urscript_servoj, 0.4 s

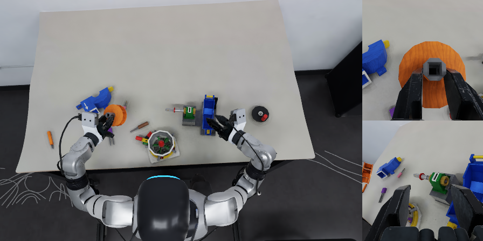R joints -22 -31 -37 -18 90 92 -10, 307 -148 181, 69 63 -34, 41 -74 -53, 43. L joints -14 49 31 -23 -68 78 -3, 325 220 167, 83 -33 -44, -27 -94 20, 20. Camera -10 -36 1051, 34 0 -94, -1 -100 -1
servoj([-0.3912, -0.5458, -0.6523, -0.3196, 1.5702, 1.6081, -0.1707]) # right
rq_move(123) # right
servoj([-0.2374, 0.8522, 0.5381, -0.4051, -1.1801, 1.3544, -0.0595]) # left
rq_move(194) # left

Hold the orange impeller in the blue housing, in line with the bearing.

servoj([-0.3153, -0.3739, -0.4313, -0.4717, 1.7241, 1.3377, -0.4197]) # right
rq_move(119) # right
servoj([-0.2200, 0.5807, 0.2650, -0.6148, -1.0643, 1.0751, -0.0735]) # left
rq_move(229) # left
